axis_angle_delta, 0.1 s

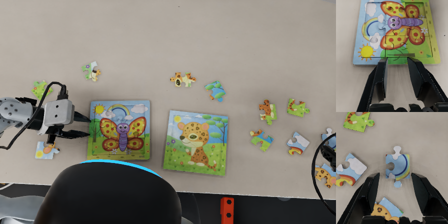R 241 -409 22, 56 7 -82, 10 -100 -1, 48. L 209 172 27, 11 -74 -67, -99 -16 1, 29. Camera 64 -44 672, 31 4 -95, 14 -99 0

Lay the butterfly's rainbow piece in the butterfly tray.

right position: 0.1 -0.1 0.1; rotation: -0.09 -1.00 -0.04 0.3; gripper: 4.9
left position: 0.0 0.0 0.0; gripper: 3.0
